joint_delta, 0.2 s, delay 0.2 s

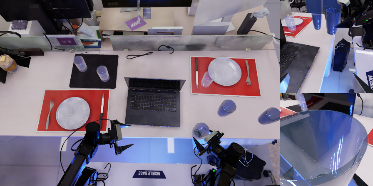R joints -32 36 9 -9 -67 -35, 223 -253 130, 74 62 -26, 64 -77 2, 70. L joints -15 51 27 -5 58 27, 196 96 197, 20 -94 -27, -98 -21 1, 87. Camera 1 2 1209, 38 5 -92, 3 -100 -4

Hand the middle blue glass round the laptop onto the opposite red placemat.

R788591512656564603483 L500500500500500500501
